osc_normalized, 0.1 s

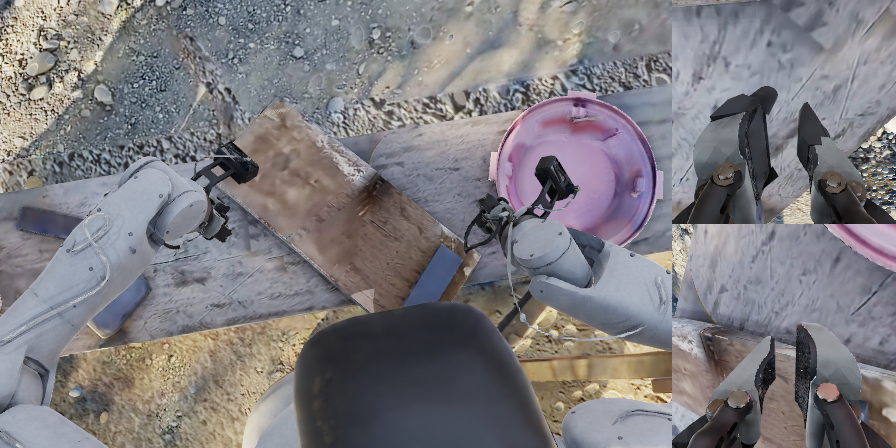R 359 -247 109, 52 11 -85, -71 -50 -50, 11. L 397 200 104, 0 -16 -99, -77 -63 11, 11. Camera 184 35 1247, 16 -2 -99, -15 -99 0

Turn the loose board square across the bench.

[0.001, -0.004, 0.001, 0.000, 0.000, 0.000, 0.83, 0.007, 0.012, -0.013, 0.003, 0.004, -0.001, 0.83]
